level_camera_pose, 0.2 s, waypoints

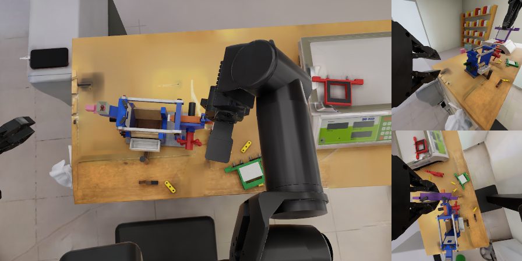R 60 818 210, -1 100 5, -98 -3 21, 25. L -453 894 204, 54 57 62, -38 82 -43, 34. Camera 1113, 0 98 21, 100 0 0
R515704302499600505402497521025 L387723301554557562462582457034

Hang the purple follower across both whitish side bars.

R509704303499600505402498519000 L387723301554557562462582457035
